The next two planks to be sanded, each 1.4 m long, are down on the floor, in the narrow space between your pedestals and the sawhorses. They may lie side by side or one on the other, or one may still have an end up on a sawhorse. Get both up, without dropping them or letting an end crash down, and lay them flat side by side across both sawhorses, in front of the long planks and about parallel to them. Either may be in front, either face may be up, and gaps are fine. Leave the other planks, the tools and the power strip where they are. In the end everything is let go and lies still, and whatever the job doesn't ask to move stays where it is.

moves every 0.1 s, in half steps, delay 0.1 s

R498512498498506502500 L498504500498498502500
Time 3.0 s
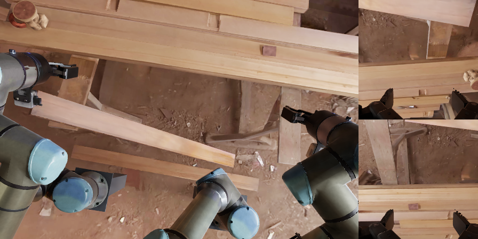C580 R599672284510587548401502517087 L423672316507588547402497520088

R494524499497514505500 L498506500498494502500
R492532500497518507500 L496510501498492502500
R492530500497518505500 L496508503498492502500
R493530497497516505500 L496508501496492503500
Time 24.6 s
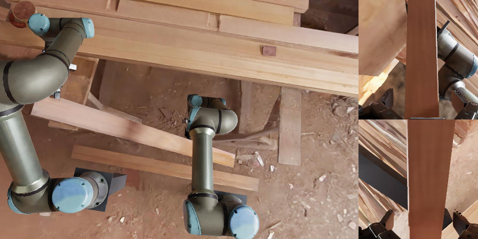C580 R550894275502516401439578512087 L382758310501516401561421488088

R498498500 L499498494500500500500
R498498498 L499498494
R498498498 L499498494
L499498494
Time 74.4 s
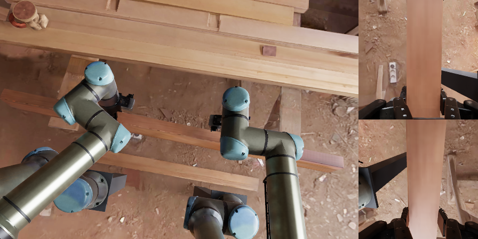C580 R568736267526593473522521595045 L451748290502597476478477405047

R502520510 L498516502
R502520510 L498516502
R502520508498498500490 L498518502
R501522506 L500518502498498502490
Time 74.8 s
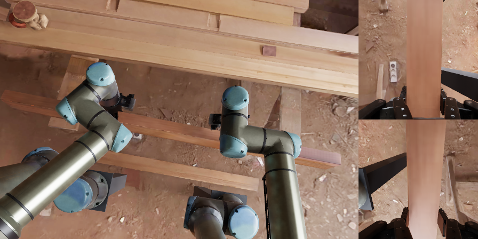C580 R568739269526593474521521596045 L452750291502597477479477405047

R501522506 L500518500
R501522504 L498518500
R500514502 L498512500
R500514500500498502490 L498512500
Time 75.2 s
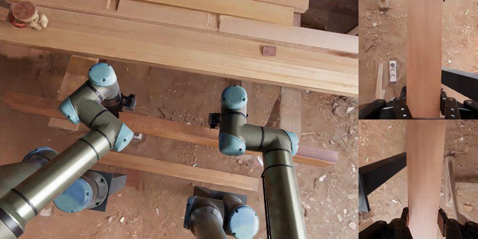C580 R569742270526593474520521596045 L452753292501597476480477405047

R500514502 L498512498
R500518502 L498514498
R500514502 L500512498
R500514500 L500512498500498502490
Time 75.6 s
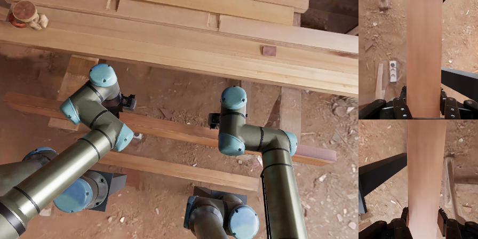C580 R569745271525593475519521596045 L452755292501597476480477405047

R500512500 L500510498
R500512498 L498510498
R500510498 L498508500
R500510498 L498508500
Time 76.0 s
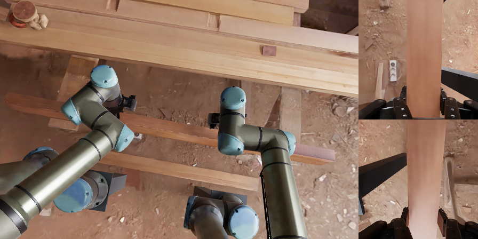C580 R569746271525593475519521596045 L452757292500597476481477405047

R500510498 L498508498
R500510498 L500508498
R500508498 L500506498
R502506498 L500506498
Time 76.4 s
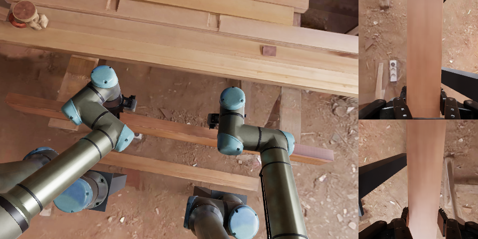C580 R569748271525593475519521596045 L452758292500597476481477405047

R500506498 L498506498
R500508498 L498506498
R500508498 L498506498
R499508496 L498506498
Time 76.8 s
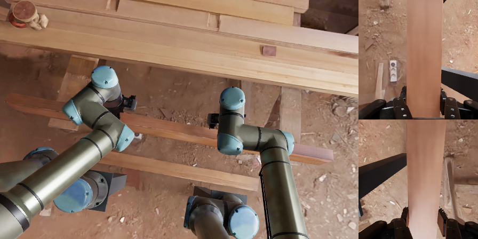C580 R569749271525593475519521596045 L452759292501597476481477405047

R499508496 L498506498
R500508498498500502490 L498506498
R500508498 L498506498
R500508498 L500506498
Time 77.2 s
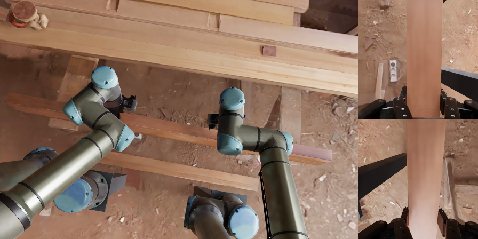C580 R569749271525593474519521596045 L452759292500597476481477405047

R500506498 L500504498
R500506498
R500506498
R500506498
R502504498
R502504498
R500500500 L500500500
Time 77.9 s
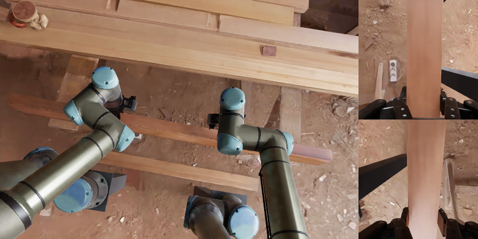C580 R569749271525593474519521596045 L452760292500597476481477405047

R500500500
hold
hold
hold
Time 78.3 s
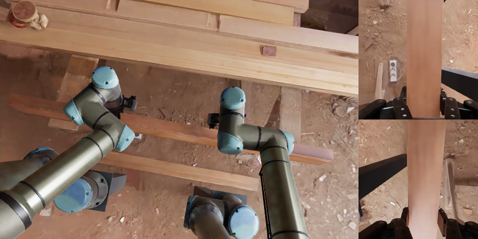C580 R569749272525593474519522596045 L452760292500597476481477405047

hold
R500500498500500500523
R500500498502500500523
R500500500502500500523
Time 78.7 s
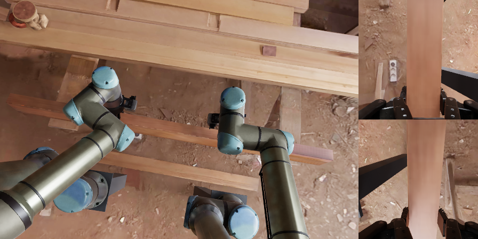C580 R569749272525594474519521596050 L452760292500597476481477405047

R500502498500500500517
hold
hold
hold
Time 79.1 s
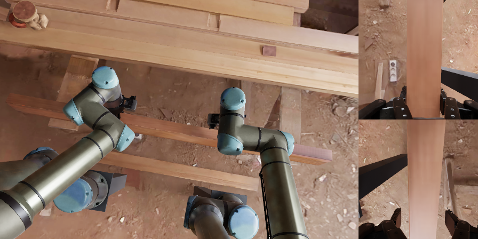C580 R569749271525593474519521596068 L452760292500597476481477405047

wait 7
R500506498
R500512498
R500514498
R500512498
R500510498
R500510498
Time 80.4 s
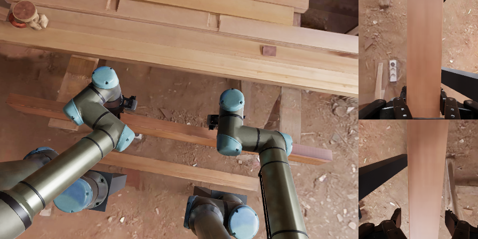C580 R569751271525593474519521596068 L452760292500597476481477405047

R502510500
R502508500
R502508500
R500506500
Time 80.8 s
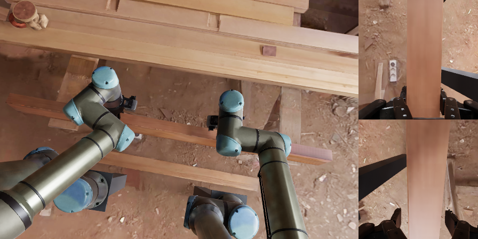C580 R569753270525593474519521596068 L452760292500597476481477405047

R500506500
R500506500
R500506498
R500506500
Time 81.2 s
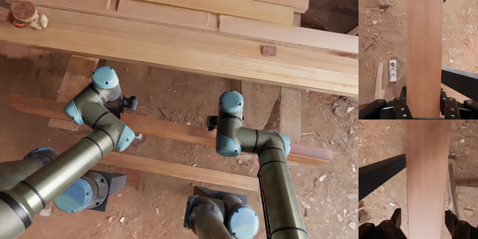C580 R569754270525593474519521596068 L452760292500597476481477405047

R500504500
R500504500
R500504498
R500504500
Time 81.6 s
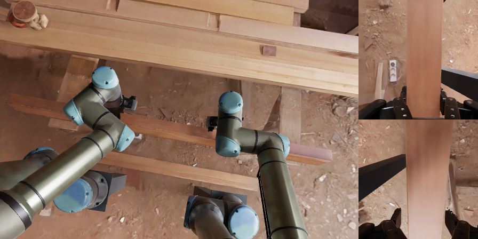C580 R569755270525593474519521596068 L452760292500597476481477405047

R500504500
R500504500
R502506500
R502504500
